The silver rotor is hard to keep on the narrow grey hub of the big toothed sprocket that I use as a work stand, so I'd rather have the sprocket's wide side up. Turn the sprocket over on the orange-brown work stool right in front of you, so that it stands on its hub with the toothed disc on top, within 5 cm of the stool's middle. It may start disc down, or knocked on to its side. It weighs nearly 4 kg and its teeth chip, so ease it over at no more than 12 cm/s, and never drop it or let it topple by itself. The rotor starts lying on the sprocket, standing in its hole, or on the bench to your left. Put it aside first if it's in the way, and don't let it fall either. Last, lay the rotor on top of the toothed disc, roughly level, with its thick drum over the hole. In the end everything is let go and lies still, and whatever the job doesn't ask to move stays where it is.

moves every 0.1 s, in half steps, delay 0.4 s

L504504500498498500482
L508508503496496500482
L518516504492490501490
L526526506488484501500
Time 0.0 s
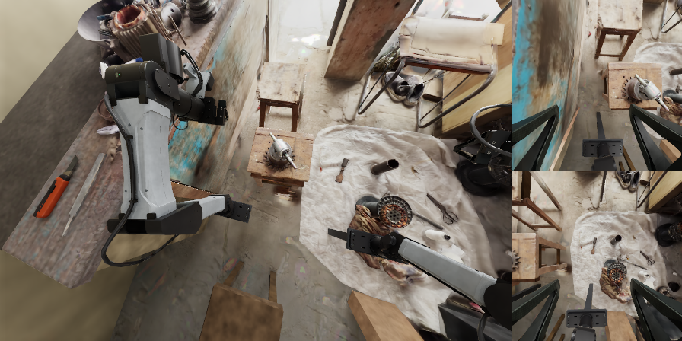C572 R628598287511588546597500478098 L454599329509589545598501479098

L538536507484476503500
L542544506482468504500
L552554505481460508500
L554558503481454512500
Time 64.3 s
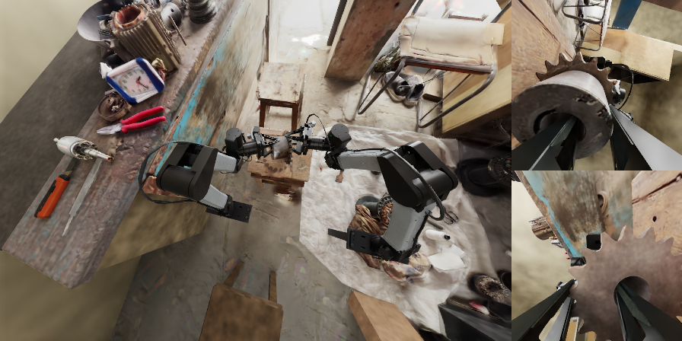C572 R514642327402500520495597477056 L510641325596516522511404524038

R550478504526500504490 L553476511526504496490
R550476504526500502490 L553474509528504496490
R550476502528500502490 L553474509531504495490
R550476502530500503490 L555474509533504495490
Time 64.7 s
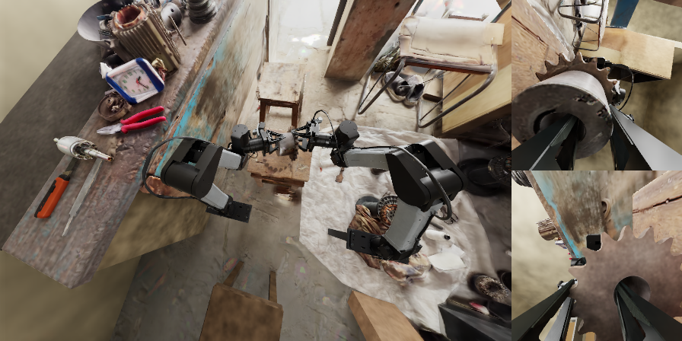C572 R520641330402499522495598479056 L516640328596516521511403522038

R550476502530498503490 L554474507533504495490
R546476502530498503490 L552472507533504495490
R540476499530498503490 L544476504533504495490
R534480497530498503490 L538478501533504495490
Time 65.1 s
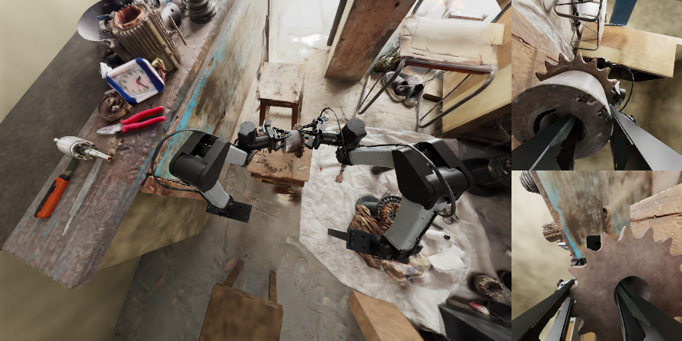C572 R528641333403499525495598483056 L524640331597515520511402519038

R527486494528496502490 L530486499531502495490
R521492492526494502490 L524492496529502494490
R515498491524494504490 L521500494526500496490
R511506489522494504490 L517508491524500496490
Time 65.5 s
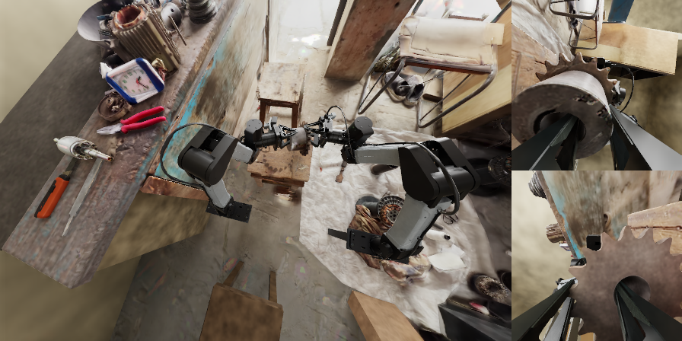C572 R534641335404499526495599486056 L529640333597514519511402515038

R507512489520492506490 L513516491520500498490
R507516487518492506490 L511522489520500500490
R505516486517492508490 L509520489518500500490
R505512486517492508490 L509516489520498500490
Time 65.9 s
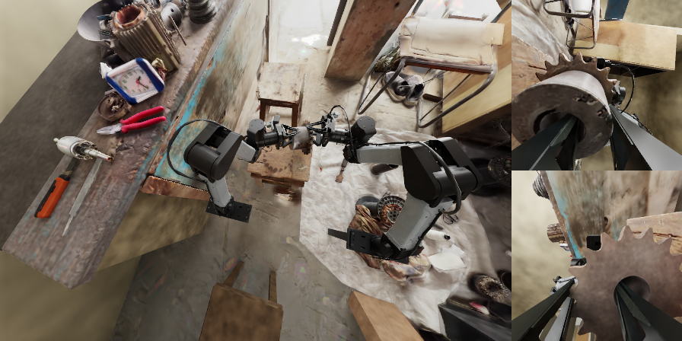C572 R535641336404499527496599490056 L531641334598512519510401511038

R505508486519492508490 L509514489520498500490
R503506486519492508490 L509514489520498500490
R503512484518492506490 L507520487518498500490
R503516484516492505490 L507524487516498501490
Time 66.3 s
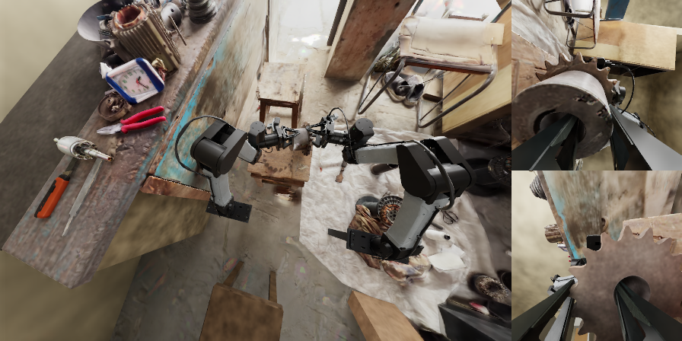C572 R536645336404499528497599490056 L531645334598511518509401512038

R501516484514490505490 L507524487514498503490
R501516484511490507490 L507524487512498505490
R501516484509490507490 L507524487510498505490
R501516484509490507490 L507524487510498505490
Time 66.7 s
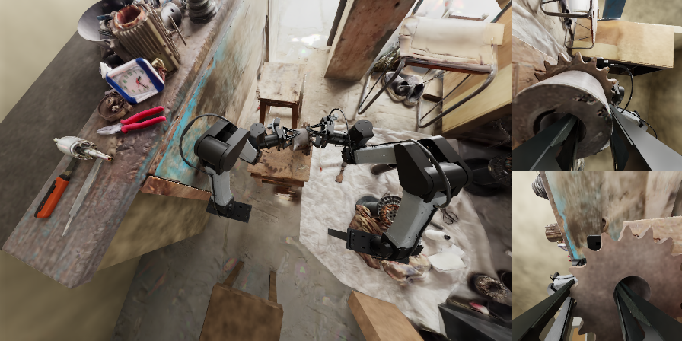C572 R536645336404498528496600493056 L532645334598508519507401508037

R501516484510490505490 L507524487509498507490
R499516484510490505490 L505524486509498507490
R499516484510490505490 L505524486509498507490
R499516484510490505490 L505524486509498507490
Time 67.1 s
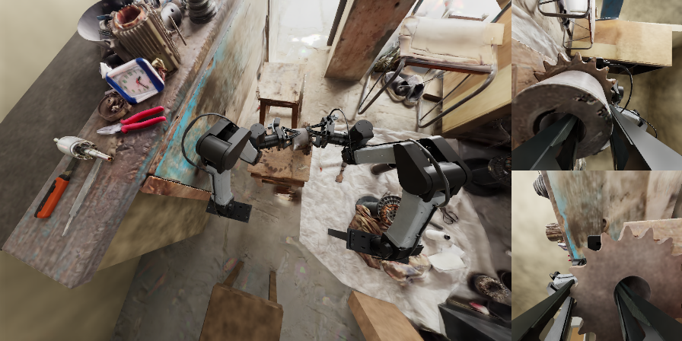C572 R536645336404498528496600494056 L532645334598508519506400507037

R499516484510490505490 L505524486509498507490
R499516484508490505490 L505524486507498507490
R499516484508490505490 L505524486507498507490
R499516484508490505490 L505524486507498507490
R499516484508490505490 L505524486507498507490
R501514490508490505490 L505524486507498507490
R502512496508490505490 L505524486507498507490
R502512496508490505490 L505524486507498507490
R502512496508490505490 L505524486507498507490
R502512496508490505490 L501514490506498505514
R502512496508490505490 L497506494504498502514
R502512496508490505490 L497506494504498502521
R501512494510490505490 L497520494497498508508
R499512490512490503490 L497526492495498510500
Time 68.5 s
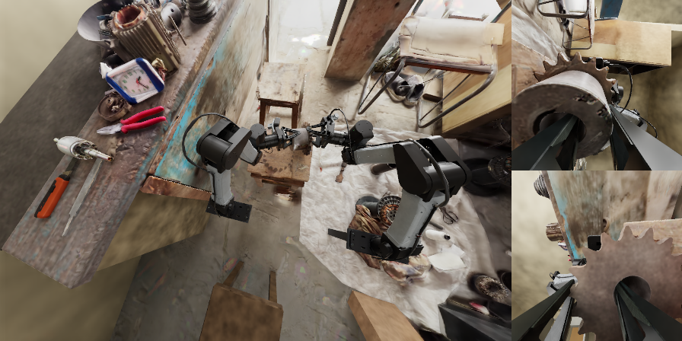C572 R536645336404498528496600495056 L532645334598507519506400506037

R497512488514490503490 L497534490491498511500
R497512488514490503490 L495534490491498511500
R497512488514490503490 L495534490491498511500
R497512486516490501490 L495534490491498511500
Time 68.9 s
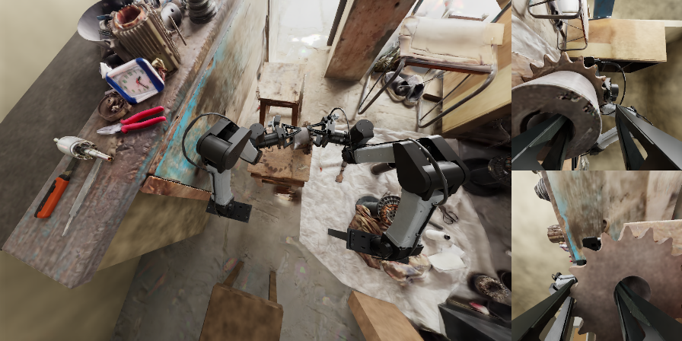C572 R537645337404497528495600492056 L532642334598503519503400501058

R497512486516490501490 L495534490489498511500
R497512486516490501490 L495534492487496509500
R497512486514490501490 L495534492487498509500
R497512486514490501490 L489532493485498509500
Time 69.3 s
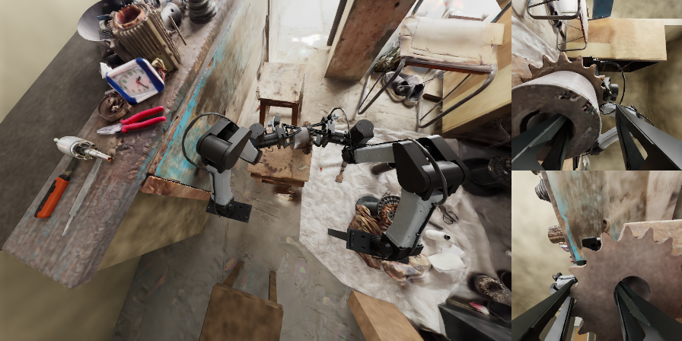C572 R537645338404497529494599491056 L532641334598503519503400498058

R497512486514490501490 L481532492485500507500
R497512488514490501490 L464530493483500507500
R497512488514492501490 L453528492483502507500
R497512488514492503490 L452528496483502507500
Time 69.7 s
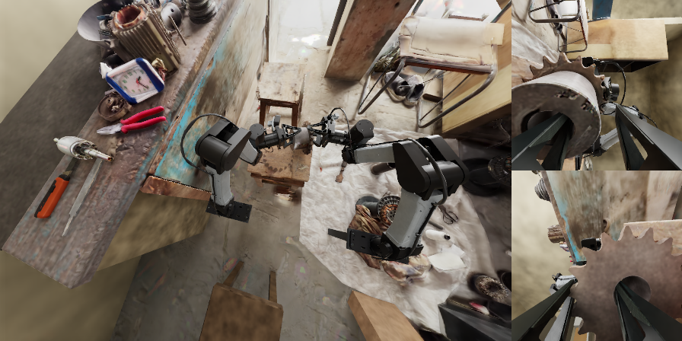C572 R537645337404497528494600492056 L532641334598504520504400496058

R497512488514492503490 L454526502484500505500
R497510488514492501490 L457526506486498505500
R497510486514492501490 L457526508486496505500
R499510486512492501490 L459526510486494505500
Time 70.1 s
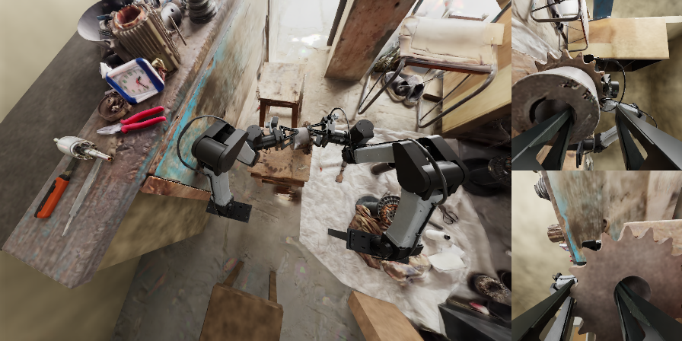C572 R537645337404497528494600492056 L528641332598504519505400497058

R499510486510494501490 L460528517486492505500
R499510486510494501490 L460536525483486507500
R501510486510494501490 L455544534479482508500
R501510486508494501490 L457544536479480508500
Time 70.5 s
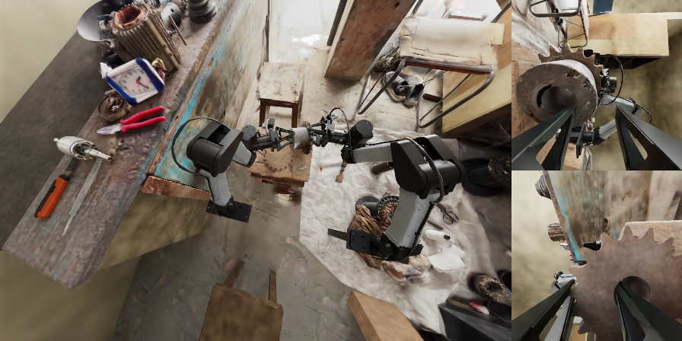C572 R537645338404495527494600494056 L525640328599503513504400496058

R501510486508496501490 L463542537479480508500
R501510486508496499490 L469544535479480508500
R501510486508496499490 L473546536479480508500
R501510486508496499490 L473546538479478508500
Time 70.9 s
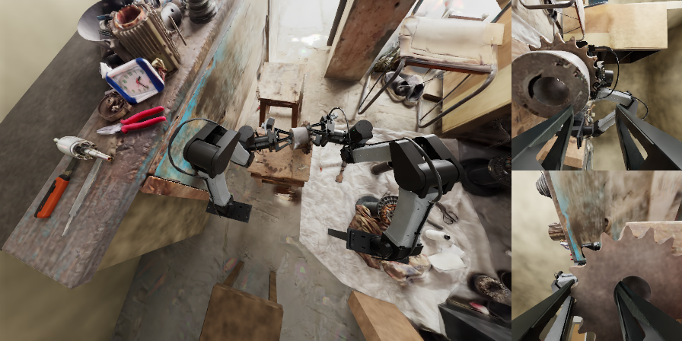C572 R537645338404495526493600495056 L522638327599502510503400494058

R501508488506496501490 L472546540479478508500
R501508490 L472548540477478510500
R501508492 L477546534479480508500
R503508492 L486542523481486508500
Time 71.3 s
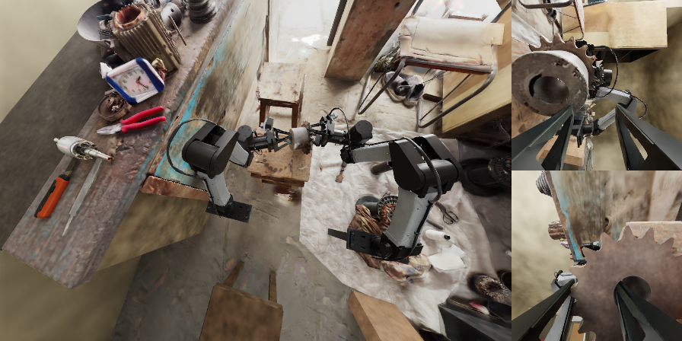C572 R536645337403495525493600496056 L522638327600502509503400494058

R503508492 L493534513485490507500
R503508494 L497522508490496503500
R503508494 L498510504
R503508494
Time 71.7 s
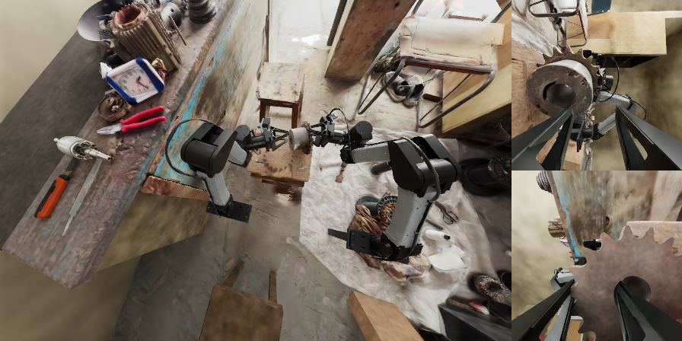C572 R536645337403494524493600498056 L519640330599504515505400498058

R503506494 L500496500
R500506496 L502494498
R500506496 L502494498
R500506496 L502494500
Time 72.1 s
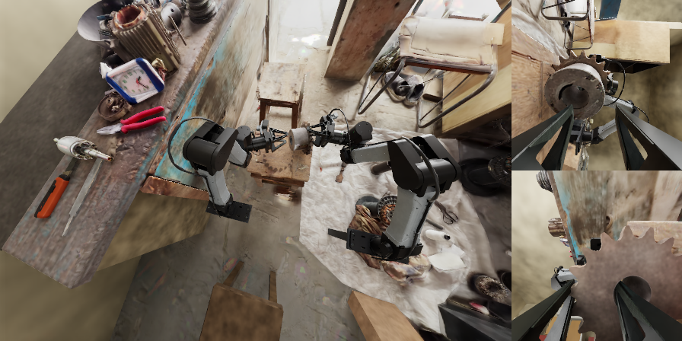C572 R536645337403494524493600499056 L518644331598508518507400504058

R500506496 L502494500
R500506496 L502494500
R500506496 L502494500
R500506496 L502496500
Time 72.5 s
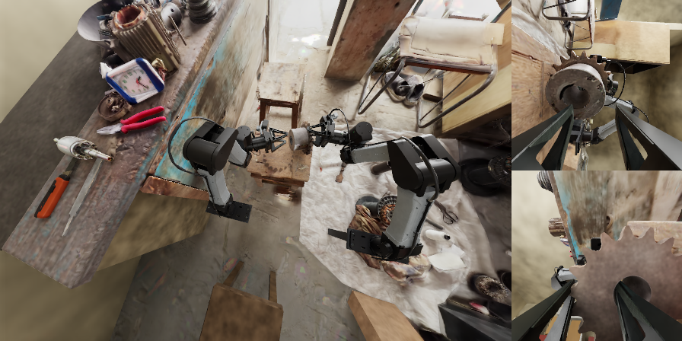C572 R536645337403493524493600499056 L518645332598508518507400505058

R500506496
R500506496
R500506496
R500506496
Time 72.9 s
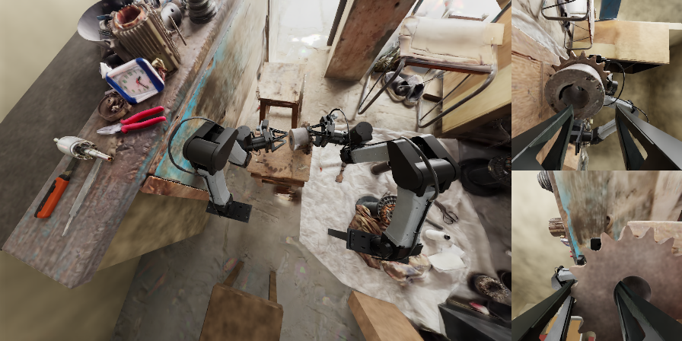C572 R537645337403493524493600499056 L518644332598507519507400504058

R500506496 L496490498504498502500
R500506496 L490482495506494505500
R500506496 L483460492513488511500
R500506496 L473440492519482516500
R500506496 L469430509524474524522
R500506496 L467440529521470530522
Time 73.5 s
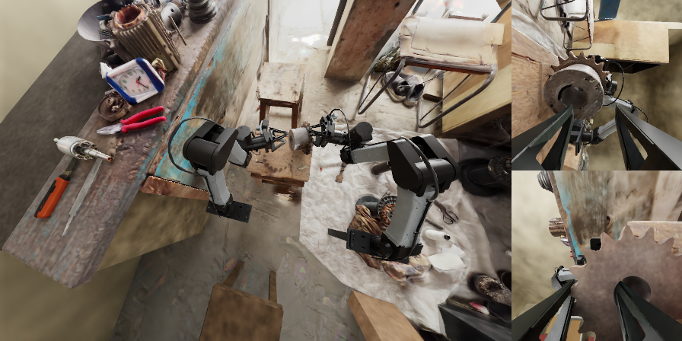C572 R537645337403493524493600499056 L518644332598507519507400503058

R498506496 L473482530510474527512
R498504498498498496490 L478494548505474531500
R498504500 L481496559507476533500
R498504502 L481482557509478531500
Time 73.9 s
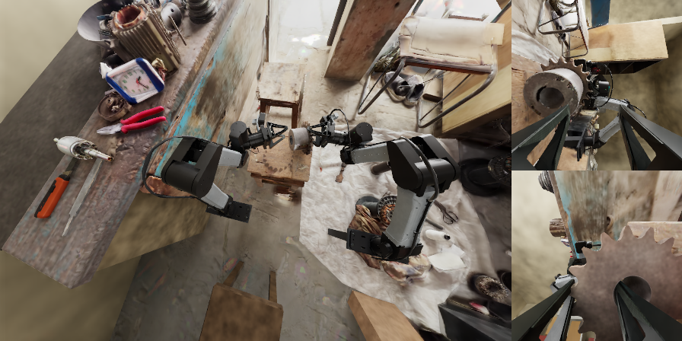C572 R537645337403493525493600499056 L516630331596508527511401490074

R494504501499498492490 L477458556517478534500
R492504499499498490490 L473456552517478538500
R492504499499498488490 L474466542513480533500
R488506499499498486490 L467460535515482537500
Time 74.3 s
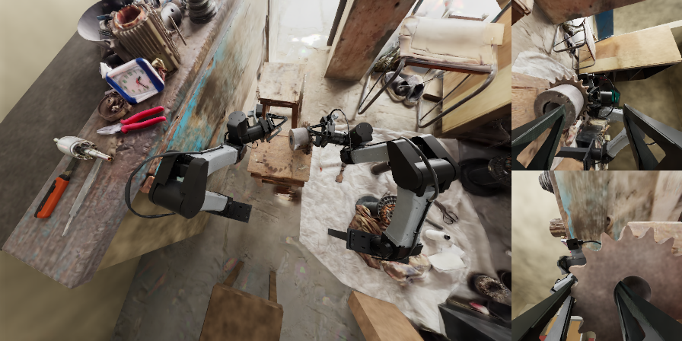C572 R537645337403493525492600499056 L514624340590518539526405485080

R486506499499500484490 L459458529514480541500
R488506499499500486490 L464462521511484537500
R488506499499500484490 L457448510515486539500
R486506499500500482490 L449450504512486545500
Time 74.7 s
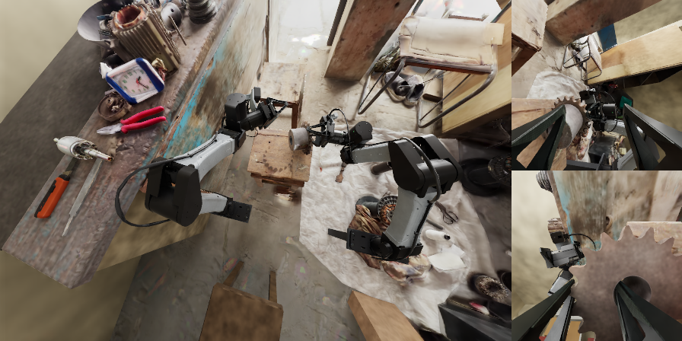C572 R536645337403495524495600500056 L513616348583526549540411478080

R488506499499500484490 L456462498509488539500
R488506499499500484490 L449454488510488541500
R486506499500500482490 L444456477508488545500
R488506499499500484490 L448462477507490539500
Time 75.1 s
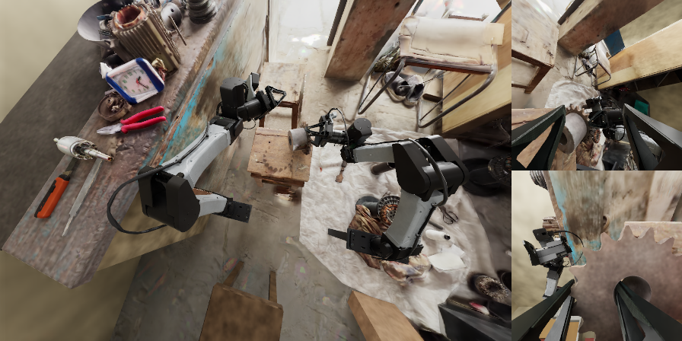C572 R535646336403500524500600500056 L509608352575535556556421475080

R488508499500498482490 L442454469508492541500
R486508499500498482490 L437458458506492545500
R488508499499498484490 L441464459504494541500
R488508499499498484490 L436458450506494543500
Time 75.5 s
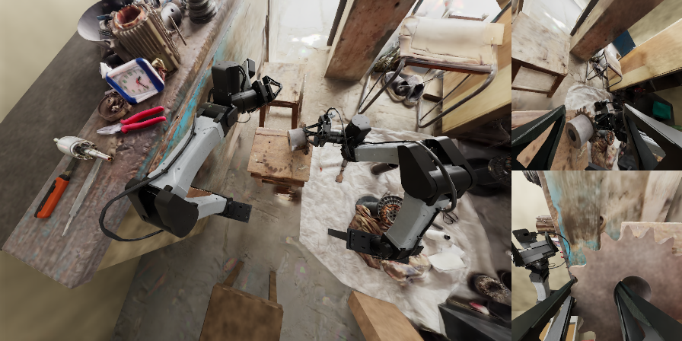C572 R533646336403505525506600501056 L503598352565543563570434473080

R490508497499496484490 L433464440504496545500
R490508497499496486490 L435468442502496542500
R490508497499496486490 L431468434502496542500
R490508497499496484490 L430472428500496544500
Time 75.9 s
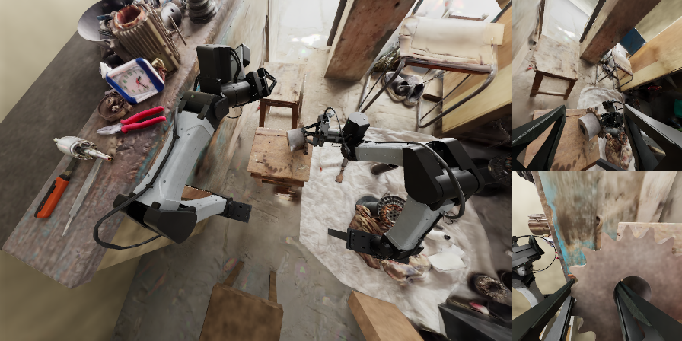C572 R532646336404510525511599502056 L497590348556549566580447471080

R490508497499496486490 L432476428498498542500
R490510497499496484490 L430478424498498542500
R490510497499496486490 L429482418498500542500
R490510497499496486490 L433488420497500540500
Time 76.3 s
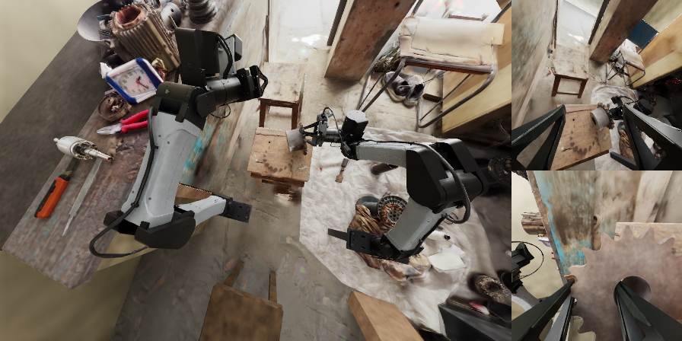C572 R530646336404515525516599502056 L489583341546556569588464471080

R492510497499496486490 L429486419497498540500
R490510497499496484490 L423488419495496540500
R492510497499496486490 L430494430495494534500
R492510497499498486490 L419496439493486530500
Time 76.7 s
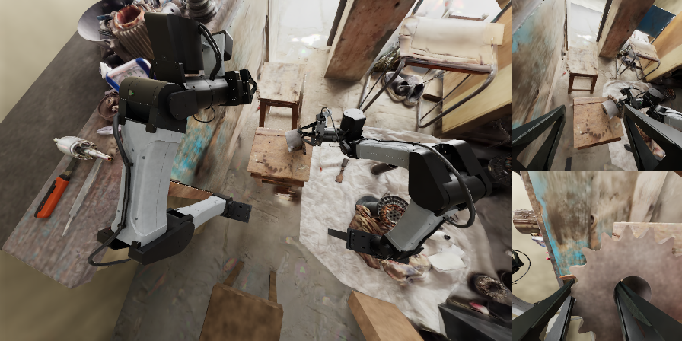C572 R529647336405519525520598503056 L482578333537561570593478470080

R492510497499498484490 L410498448494480526500
R494510497499496486490 L423500459494482520500
R494510497499496486490 L423500467495476516500
R496510498499496486490 L418500473495470510500
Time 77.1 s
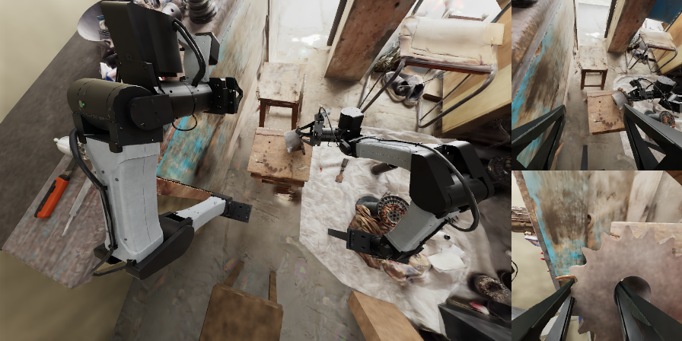C572 R528647336406524525525597504056 L472574324525565571596493472080

R496510496499496488490 L424498479497470508500
R498510496497496488490 L422496477497468506500
R498510496497496488490 L420494473497466506500
R498510496497496488490 L428494474500468504500
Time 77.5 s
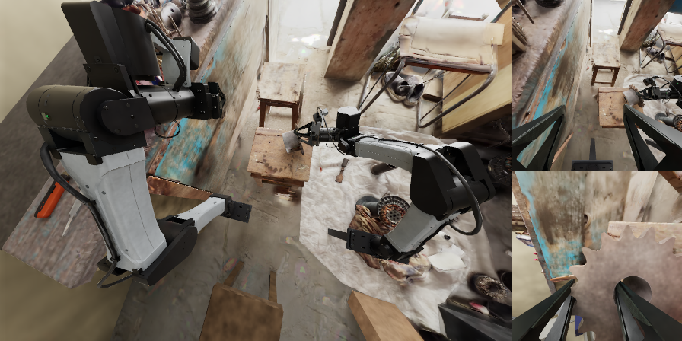C572 R526648335408529526531595504055 L460573322511567573599499486080

R500510496499496490490 L428494470498468504500
R500510496499494490490 L425496465498466504500
R501510494499494490490 L433496466498468504500
R501510494501494490490 L435496460498468502500
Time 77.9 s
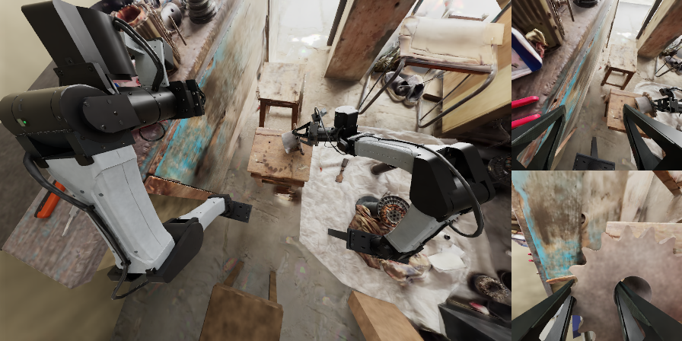C572 R525648335409531526534594504055 L447571321496567574600500506080

R503510494501494492490 L432496456498466502500
R503510494501496492490 L440496457498470502500
R503510494501496494490 L446496453498470502500
R505510494499496494490 L444496447498468502500
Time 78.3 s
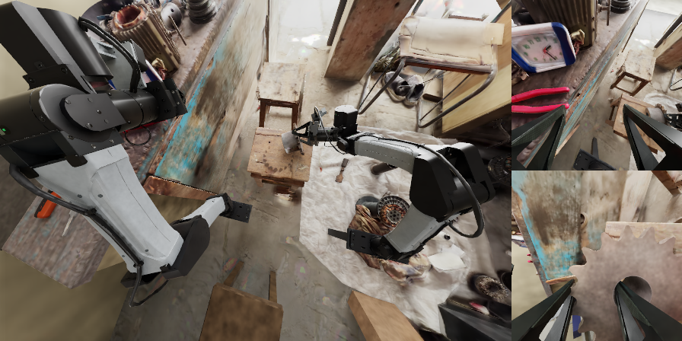C572 R525648336409533526535594503055 L436570319482566573597500523080

R505510494 L452496452498470502500
R506510497 L450496449498470502500
R506510497 L446496449498466502500
R506510497 L452498454498470500500
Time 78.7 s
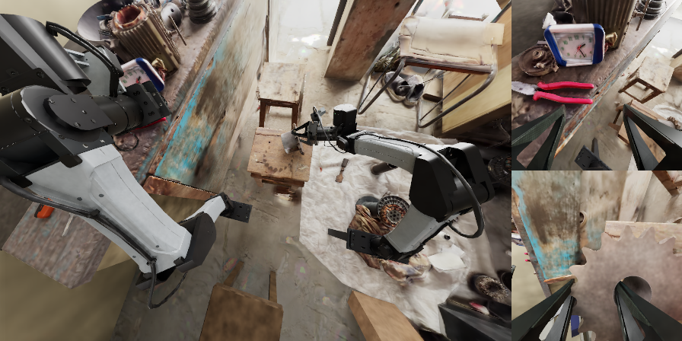C572 R524648335409534525536593505055 L423569314467565568590501543080

R506510499 L447498461496470500500
R506510499 L439500465496466500500
R506510499 L446502469496470500500
R506510499 L440504469496468500500
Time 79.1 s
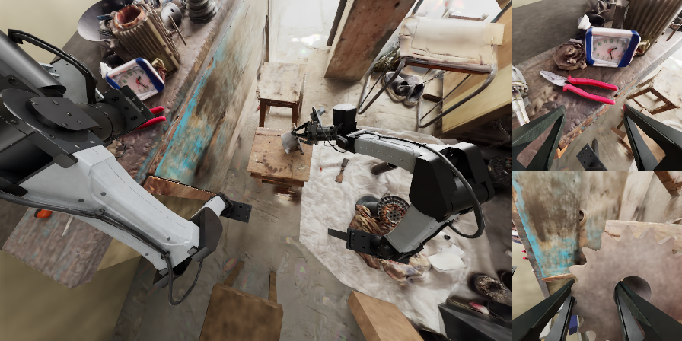C572 R524648335409535524537593507055 L413567308454564562580501559080

R506510499 L433498468498464500500
R504510498 L432492470500464502500
R504510498 L428494470500462502500
R504510498 L431496466500464502500
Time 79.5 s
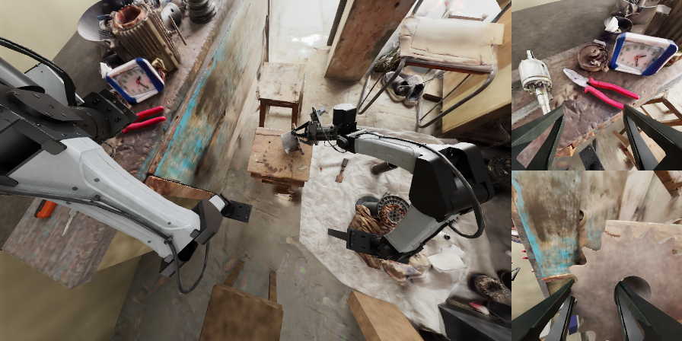C572 R524648335409535524537593507055 L404568305446566553571501571080

R504510498 L433494460502464504500
R504510498 L456492470502474504500
R504508498 L466492473502478504500
R504508498 L470492475502480504500
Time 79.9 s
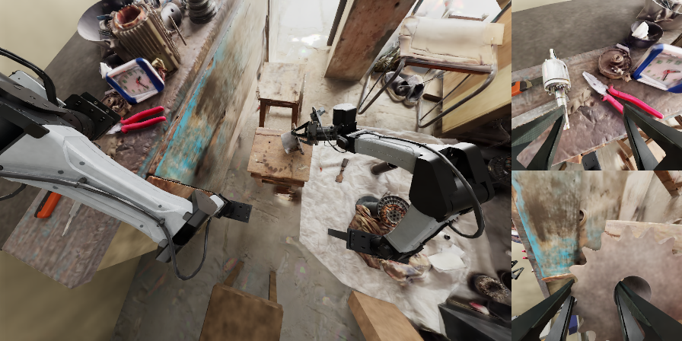C572 R524648335409535524537593507055 L391568301438567541556501583080

R504508498 L466494473500478504500
R504508498 L470494475500480502500
R504508498 L476494478500484502500
R504508498 L482494478500486502500
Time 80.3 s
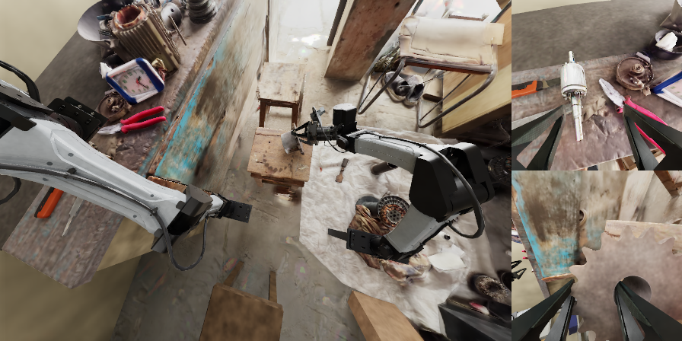C572 R524648335409535524537593507055 L384568298433566534546501589080

R504508498 L486496479500488502500
R504508498 L486494481500488502500
R504508498 L486496479500488502500
R504508498 L488496481500488502500
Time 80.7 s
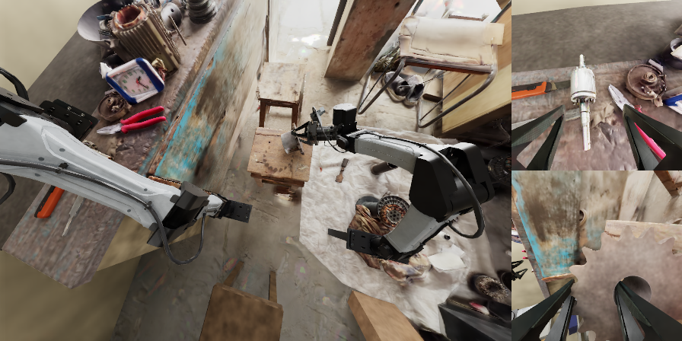C572 R524648335409535524537593507055 L379568296431566529540501592080

R504508498 L493496483498490502500
R504508498 L495496488498492502500
R504508498 L499496488498494502500
R504508498 L501498488
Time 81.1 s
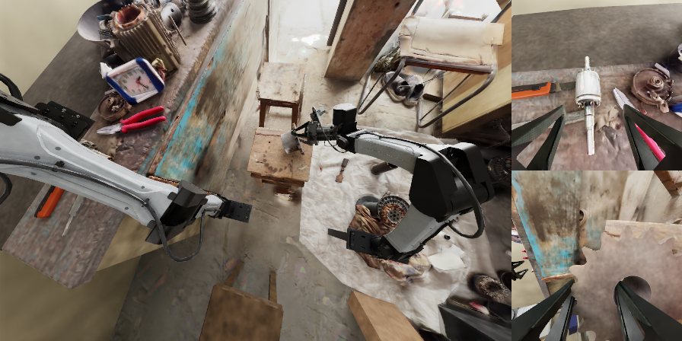C572 R524648335409535524537593507055 L377567295430566527537501593080

R504508498 L503498488
R504508496 L503498488
R504508498 L503498490
R504508498 L503498492
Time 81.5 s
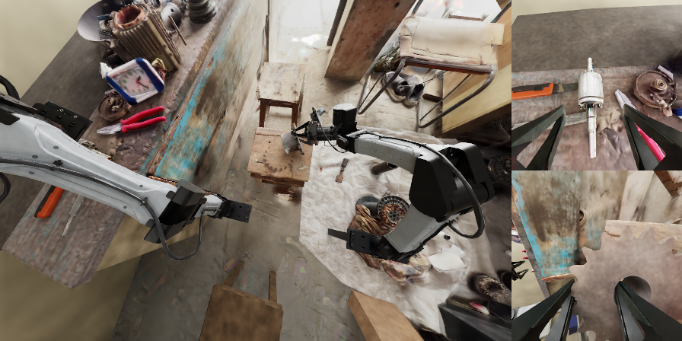C572 R524648335409535524537593507055 L376567295429566526535501594080

R504508498 L505498492
R504508498 L505498494
R504508498 L504498496
R504508498 L506500499
R504508498 L504500498
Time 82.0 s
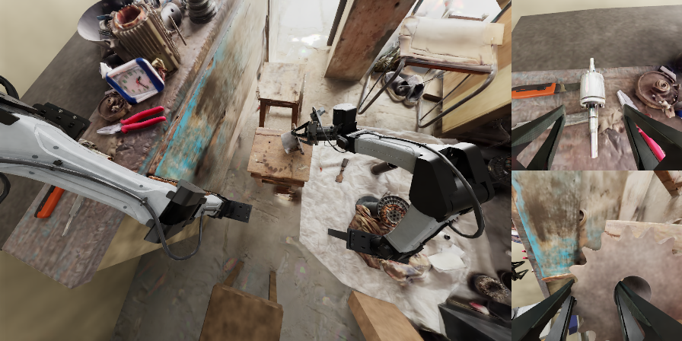C572 R524648335409535524537593507055 L376567294429566524534502594080

R504508498 L504500498
R504508498
R504508498
R504508498
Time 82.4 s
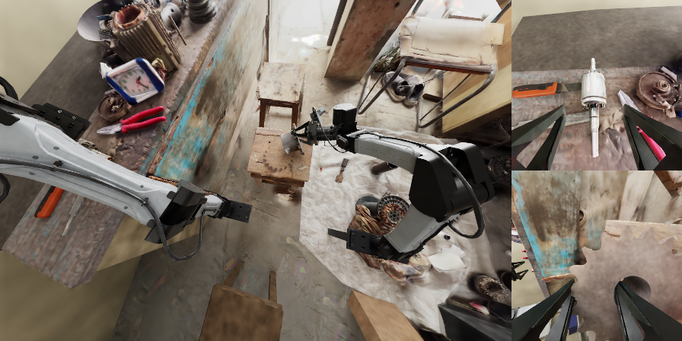C572 R524648335409535524537593507055 L376567293428565524533502594080

R504508496
R504508496
R500506500496502498490 L494506503
R498504500496502496490 L490512503
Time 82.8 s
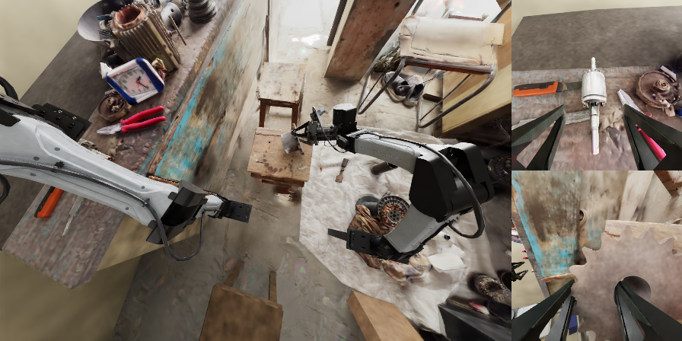C572 R524648335409535524537593507055 L377567293428566524533502594080

R496504500497502490490 L477526506500498498500
R490502499497500486490 L465536509500498496500
R484502499500496480490 L457538514500498498500
R480502496502492478490 L452538516
R476502496504488474490 L452536520502500500500
R474504494506486474490 L452532520
R473504492508484473490 L456522522
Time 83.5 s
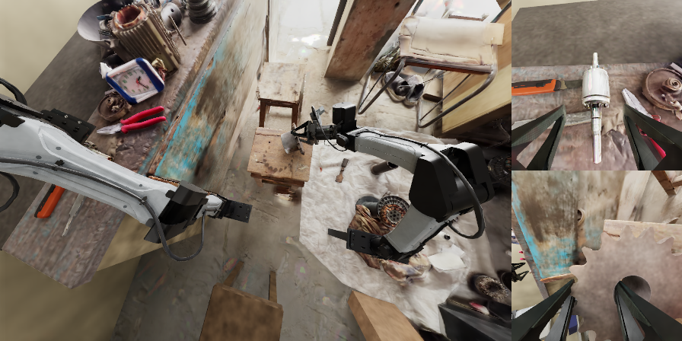C572 R524648335411539523541591506055 L374572293430568521531503595080

R473506490508484473490 L458526522
R471506489511482471490 L464524521
R471508489511482471490 L470520517
R471508487511482471490 L477512514
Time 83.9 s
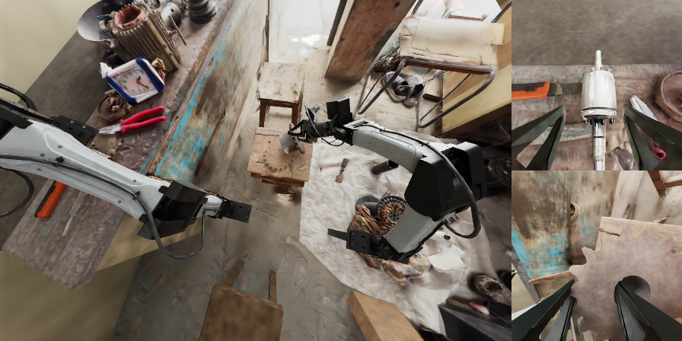C572 R522648335414548519550586509055 L369577294431569520530502595080

R471510487510482473490 L483510513
R473510488510482473490 L485510511
R473512488510484473490 L487512511
R473512486512484473490 L489512509
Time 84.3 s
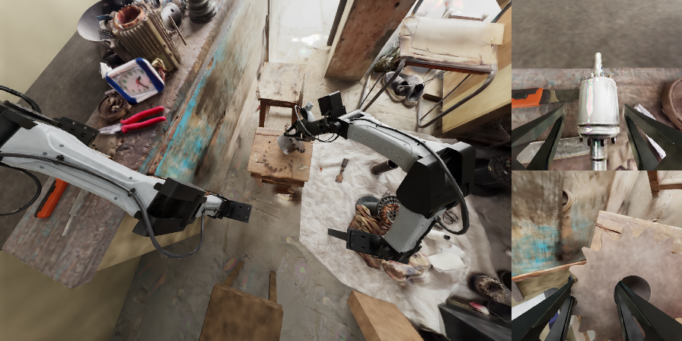C572 R518648334421560513561577517055 L365579295430568521530502595080

R473512486512484473490 L489512509
R475514486512484473490 L489512509500502498460
R475514488510486475490 L494508505500502500460
R477514486512486475490 L498502502500502500460
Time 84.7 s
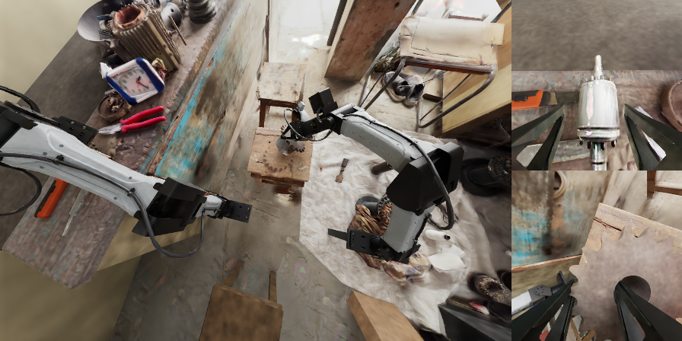C572 R515649332429569509569567527055 L365579295429568521530501595080

R477516488512488477490 L496502498498498502460
R479516488512488477490 L496502498498498502460
R479516488512488477490 L496502498498498502460
R479516488512490477490 L496502498
